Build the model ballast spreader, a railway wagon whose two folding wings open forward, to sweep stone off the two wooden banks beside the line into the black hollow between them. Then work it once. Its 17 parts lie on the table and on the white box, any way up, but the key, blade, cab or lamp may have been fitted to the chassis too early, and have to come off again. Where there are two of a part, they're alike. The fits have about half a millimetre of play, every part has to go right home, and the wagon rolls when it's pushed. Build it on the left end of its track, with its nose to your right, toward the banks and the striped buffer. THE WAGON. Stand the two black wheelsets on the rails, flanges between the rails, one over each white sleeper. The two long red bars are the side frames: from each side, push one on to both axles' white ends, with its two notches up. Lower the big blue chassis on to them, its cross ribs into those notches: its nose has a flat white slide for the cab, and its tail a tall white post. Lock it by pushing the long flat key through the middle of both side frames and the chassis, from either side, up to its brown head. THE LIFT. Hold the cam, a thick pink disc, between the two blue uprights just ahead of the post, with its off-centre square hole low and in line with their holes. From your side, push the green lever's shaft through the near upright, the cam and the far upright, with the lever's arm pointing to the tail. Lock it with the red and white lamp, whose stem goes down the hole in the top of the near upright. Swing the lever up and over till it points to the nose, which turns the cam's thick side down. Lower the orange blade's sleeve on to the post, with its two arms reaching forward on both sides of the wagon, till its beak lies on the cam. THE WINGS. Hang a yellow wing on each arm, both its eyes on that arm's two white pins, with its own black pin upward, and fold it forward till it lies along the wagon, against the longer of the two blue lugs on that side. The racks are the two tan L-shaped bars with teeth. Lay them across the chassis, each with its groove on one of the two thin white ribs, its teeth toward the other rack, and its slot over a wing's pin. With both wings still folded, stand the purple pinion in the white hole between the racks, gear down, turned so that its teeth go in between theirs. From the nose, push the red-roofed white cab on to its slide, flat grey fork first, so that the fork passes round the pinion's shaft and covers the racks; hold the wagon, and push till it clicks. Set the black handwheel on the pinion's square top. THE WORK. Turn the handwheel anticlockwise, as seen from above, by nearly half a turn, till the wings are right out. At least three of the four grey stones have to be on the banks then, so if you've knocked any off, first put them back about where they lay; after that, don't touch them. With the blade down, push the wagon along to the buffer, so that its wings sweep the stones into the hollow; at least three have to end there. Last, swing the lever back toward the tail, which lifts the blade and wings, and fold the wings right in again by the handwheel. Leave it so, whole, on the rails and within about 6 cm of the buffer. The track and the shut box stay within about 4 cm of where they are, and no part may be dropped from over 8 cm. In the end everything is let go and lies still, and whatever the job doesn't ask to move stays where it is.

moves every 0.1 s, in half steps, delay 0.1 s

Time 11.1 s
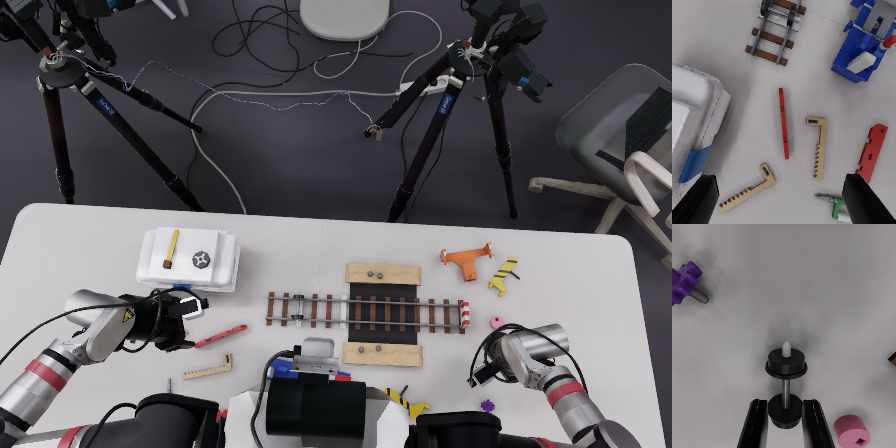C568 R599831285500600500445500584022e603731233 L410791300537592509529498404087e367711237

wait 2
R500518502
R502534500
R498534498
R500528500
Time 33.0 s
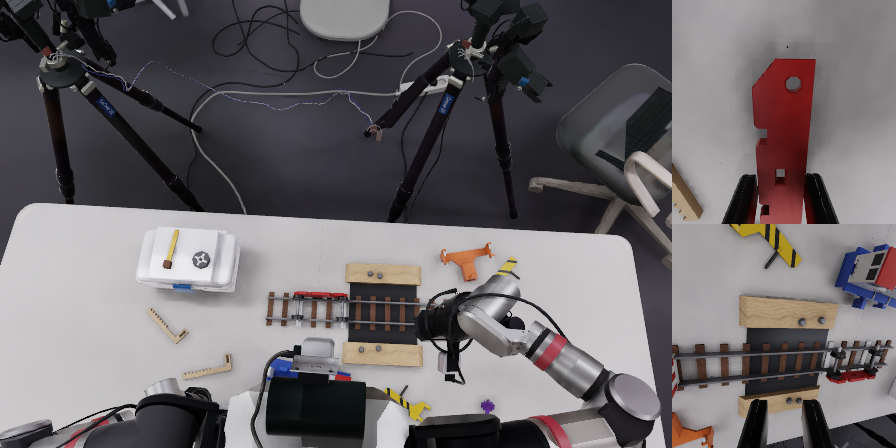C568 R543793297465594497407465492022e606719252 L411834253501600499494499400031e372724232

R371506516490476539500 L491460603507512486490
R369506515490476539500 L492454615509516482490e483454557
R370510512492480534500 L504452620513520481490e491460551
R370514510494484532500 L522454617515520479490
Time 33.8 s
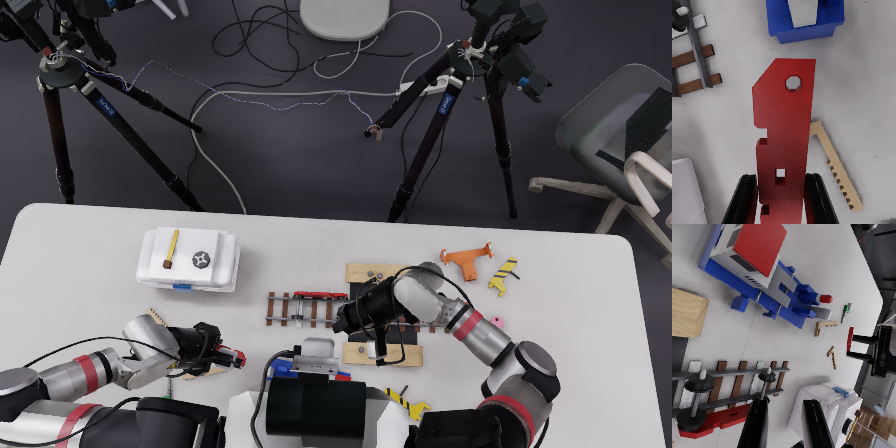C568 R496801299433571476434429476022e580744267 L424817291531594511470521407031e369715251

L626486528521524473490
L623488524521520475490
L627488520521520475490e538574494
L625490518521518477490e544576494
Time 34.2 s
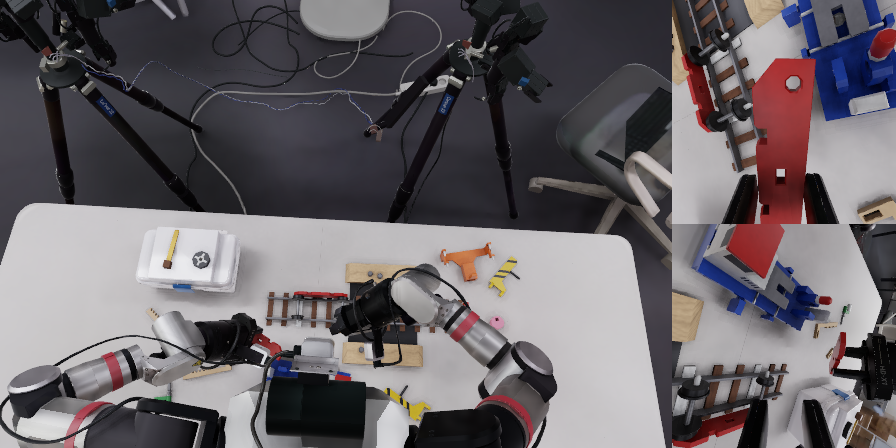C568 R495802299433570476434429476022e579745267 L449814297551584518461541418031e374727253

L625492520521514479490
L625492518519514483490
L611492515513510487490
L595492511509508490490
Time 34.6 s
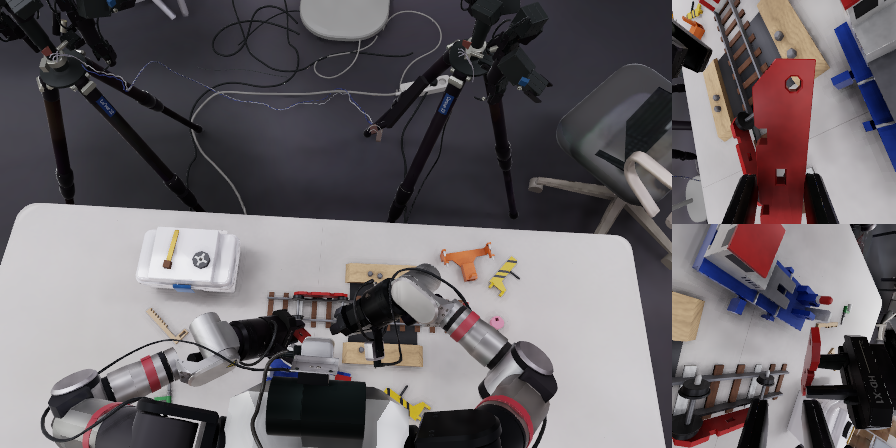C568 R495802299433570476434429476022e579745267 L475813301564573523460558429031e384741253

L552496505506504494490
L516498501e512512493
hold
hold
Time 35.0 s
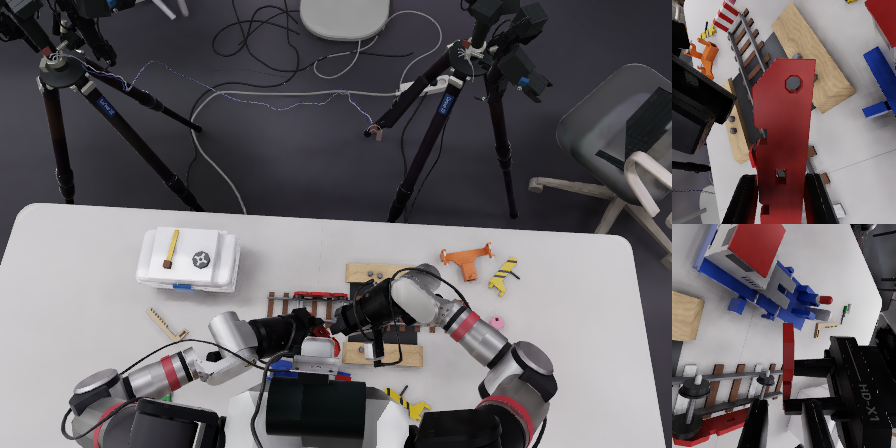C568 R495802299433571476434429476022e579745267 L484812302567570524460562432031e390747253

hold
hold
R484516495
R467532488502500498500
R463534482
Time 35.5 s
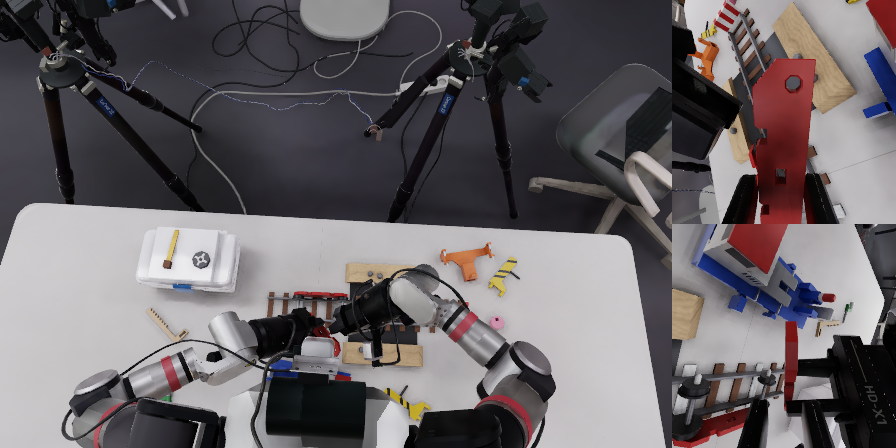C568 R493804299434571477433430475022e578746267 L484812302567570524460562432031e390747253

R471528485
R484518491
R492508494
R496504496498500500478
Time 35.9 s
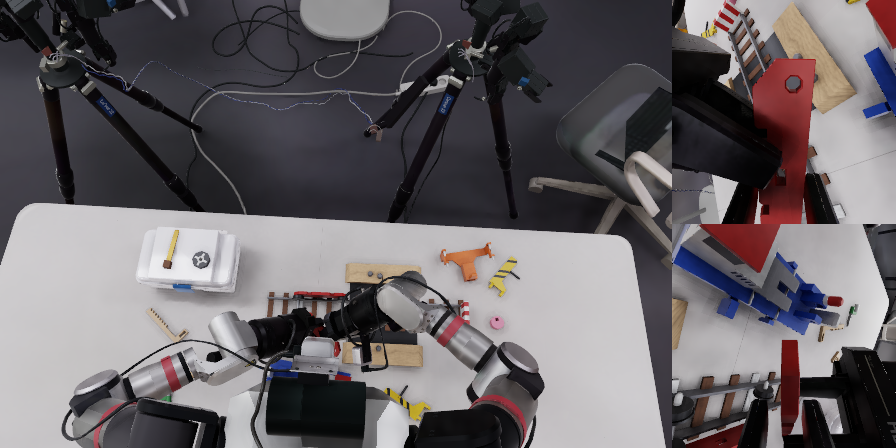C568 R489808297434571477433430475022e574749266 L484812302567570524460562432031e390747253

R498502496498500500478
R498500496500500500490
R500502496500500500493
R500502496500500500493
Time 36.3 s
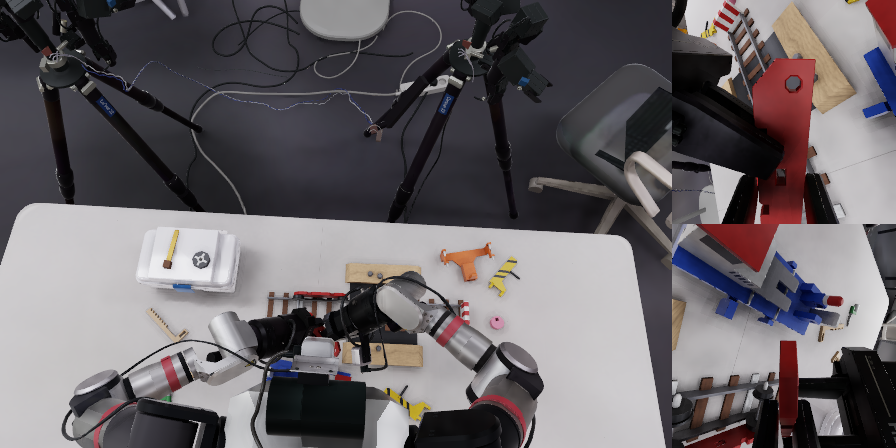C568 R488809297434571477433430475008e574749266 L484812302567570524460562432031e390747253

R500502496498500500493
R500500498
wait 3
L500500500500500500514
L500500500500500500513
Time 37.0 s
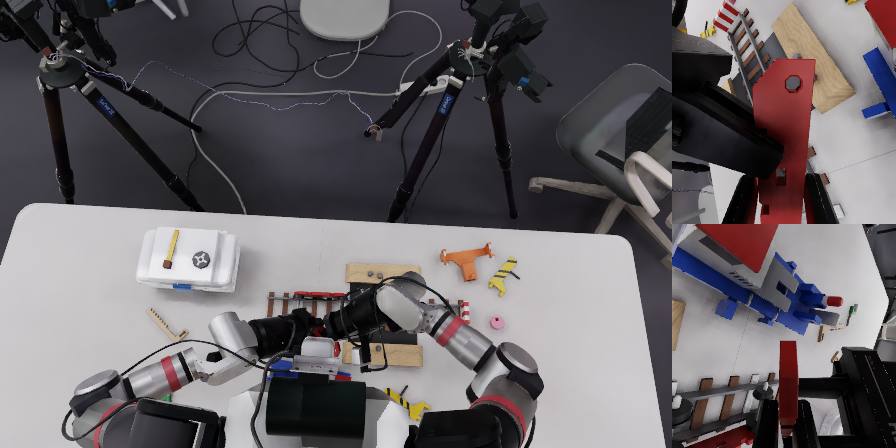C568 R488809297434571477433430476008e574749266 L484812302567570524460562432031e390747253

L500500500500500500511
hold
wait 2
L488488497
L476476491
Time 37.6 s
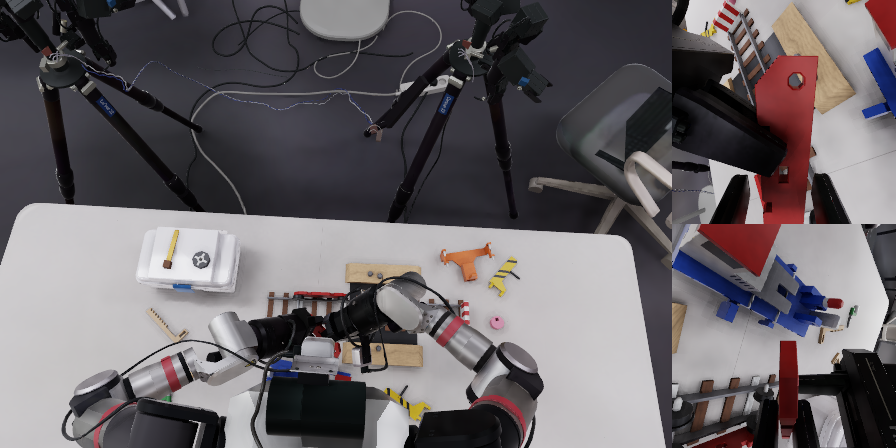C568 R489809297434571476433430476008e574749266 L484811302567570524460562432042e390746253

R497520512532476500493 L461464486
R495542524560454503493 L457458484
R497544522570442501493 L439468491498500506500
R499540520574438496493 L424480498497500510500
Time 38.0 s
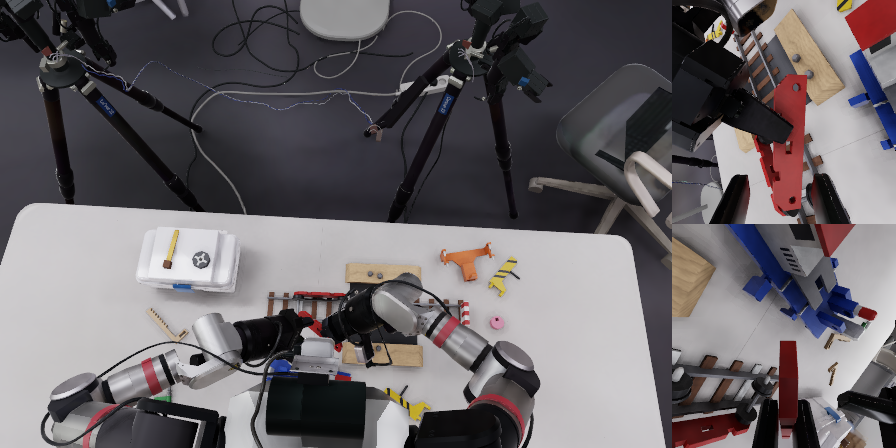C568 R488814300438576484443441442008e572749267 L476804299567570524460561432042e382739251

R495538518572432492493 L400482501495500516500
R497540518570430489493 L386478502495498520500
R499548514556442489493 L380476502493498526500e454402500
R500560508542456490493 L380478500491500528500
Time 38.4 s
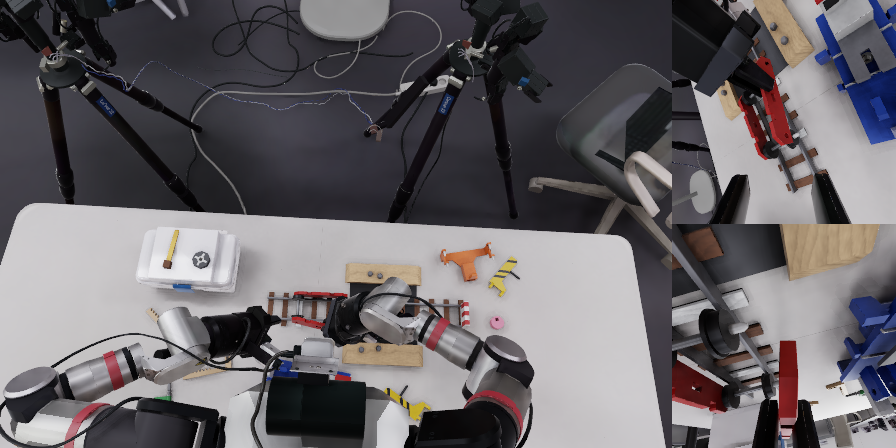C568 R488823304447585498481486403008e570749269 L455800299557579522454553429042e372722252

R500538502522478495493 L380476502493500528500
R500510498504494498493 L380476504493498528500
L382476502491498524500
L380476502493500524500
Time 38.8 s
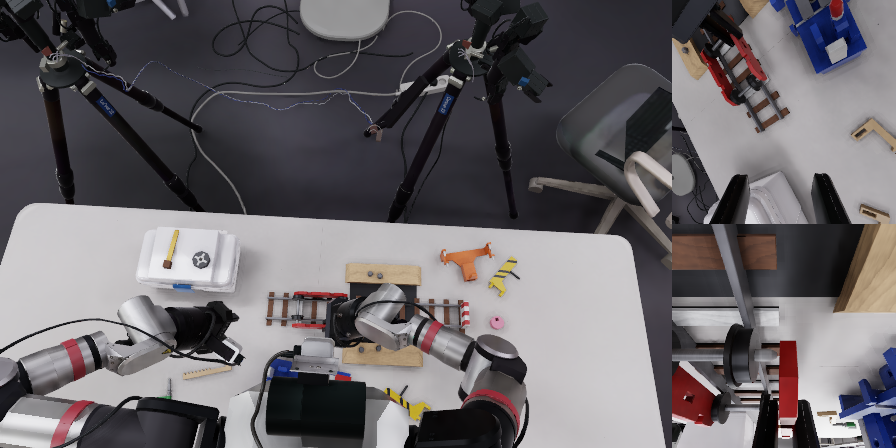C568 R487829305450586502495500400008e568750270 L430795300541590517445539426042e367700254

L392480503495498520500
L408484501497498512500
L448492501498500506500
L480500497
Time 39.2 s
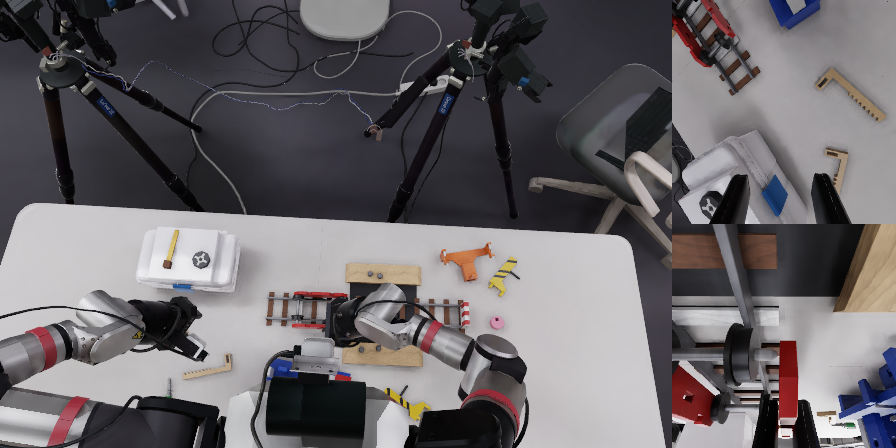C568 R487829305450586502496500400008e568750270 L411791301530594515441531425042e368683256

hold
hold
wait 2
R498504500
R498508500498498502493
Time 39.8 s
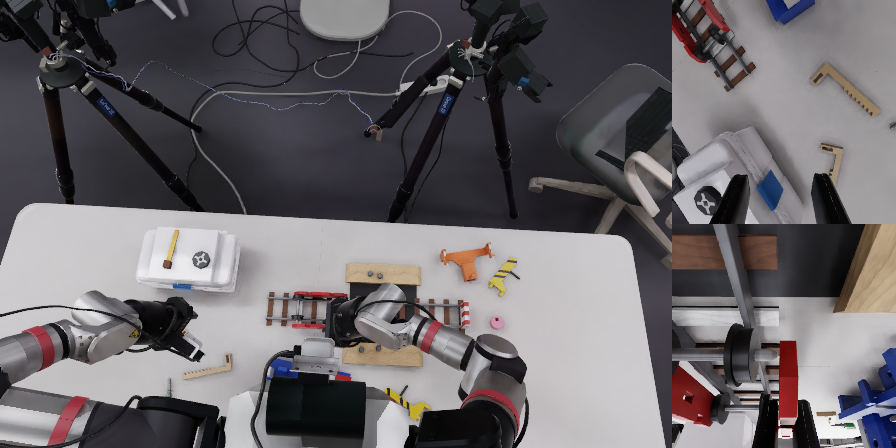C568 R488829305450587502496500400008e568750270 L409791300530594514441530425042e368682256

R498510500
R498510502
R498508500
R500506500
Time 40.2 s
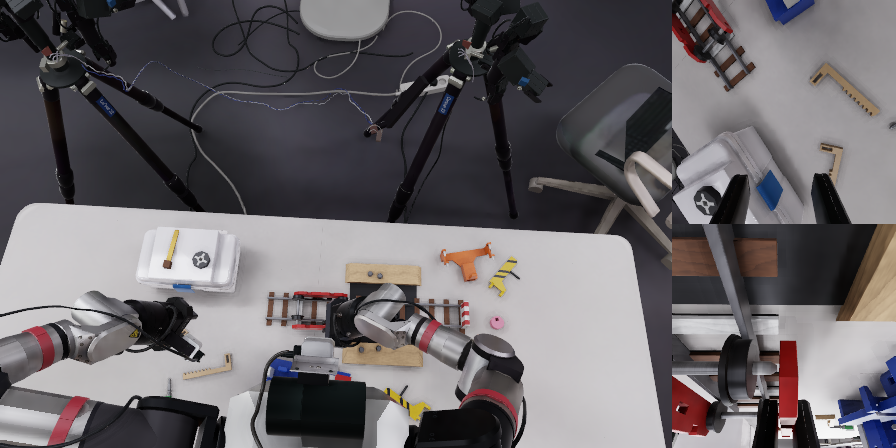C568 R487831305449586500497499400008e566750270 L409791300530594514441530425042e368682256

hold
hold
R498500504
R498500508
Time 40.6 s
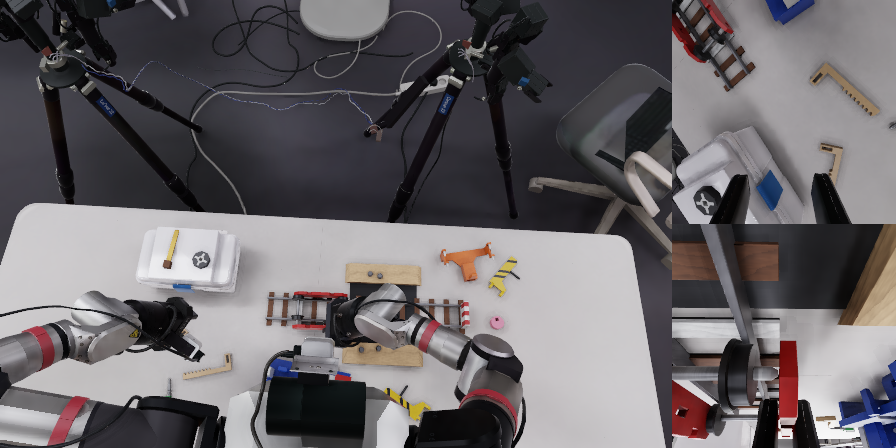C568 R487832305449586500497499400008e566750270 L409791300530594514441530425042e368682256

R499498512
R501498512
R501498514
R501500514
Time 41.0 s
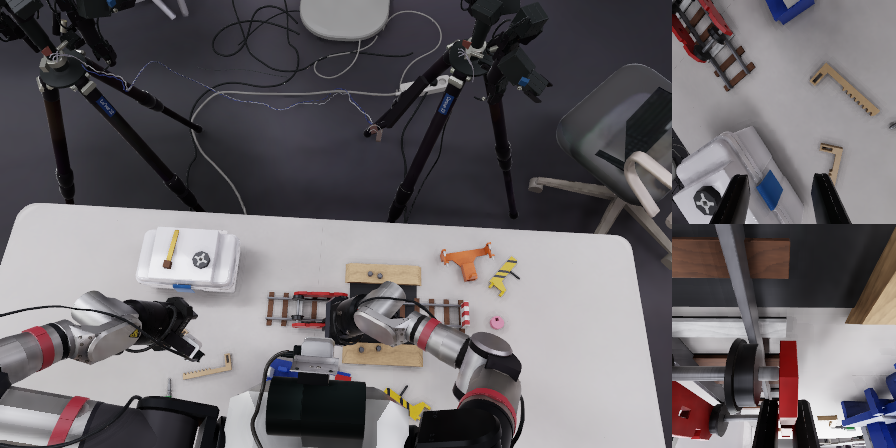C568 R487832306449586500497498400008e565750271 L409791300530594514441530425042e368682256

R503500516
R505500516
R507500516
R507500516
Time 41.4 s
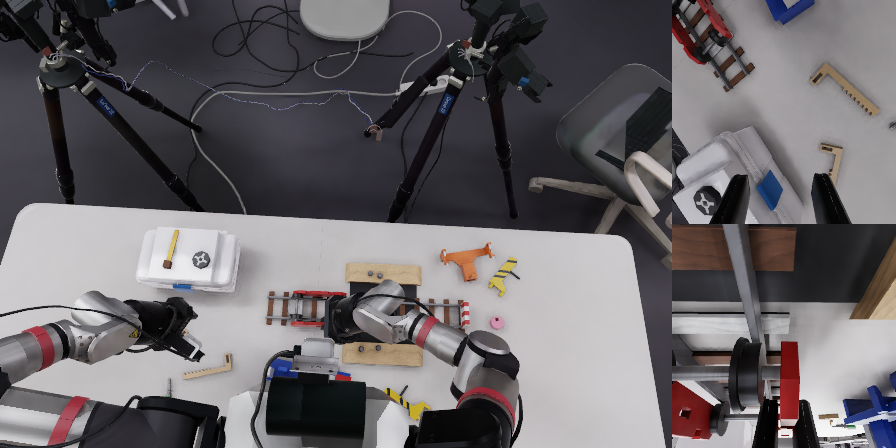C568 R486832307449586499497498400008e564750272 L409791300530594514441530425042e368682256

R507500514e503490512
R507500512e504492510
R506502504
hold
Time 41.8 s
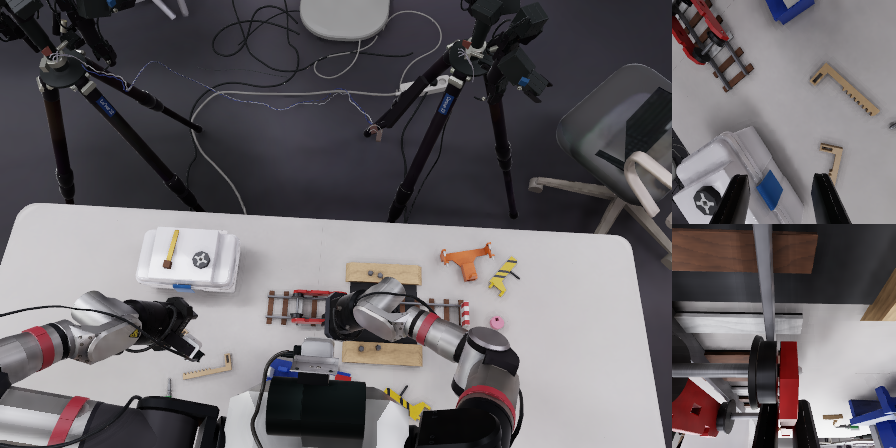C568 R487831309449586501497499400008e564749273 L409791300530594514441530425042e368682256

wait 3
R502502502
R500502504
R500502504
hold
